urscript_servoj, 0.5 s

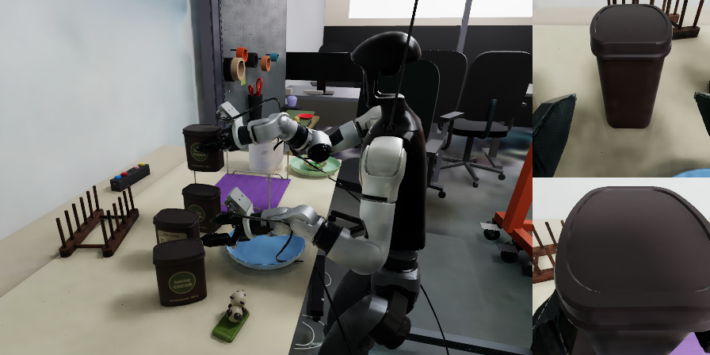R joints -76 1 20 21 52 46 -62, 453 39 220, 96 2 -28, 3 -100 3, 65. L joints -10 19 7 -24 -23 36 14, 357 224 80, 96 11 -26, 12 -99 0, 85. Camera -10 859 506, 31 -87 -38, -94 -34 0
servoj([-1.3297, 0.0129, 0.3536, 0.3610, 0.9027, 0.8034, -1.0762]) # right
rq_move(61) # right
servoj([-0.1690, 0.3358, 0.1176, -0.4172, -0.4008, 0.6290, 0.2491]) # left
rq_move(2) # left

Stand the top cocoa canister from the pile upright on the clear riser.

servoj([-1.2907, -0.2529, 0.2406, 0.1689, 1.0214, 0.9641, -0.9441]) # right
rq_move(186) # right
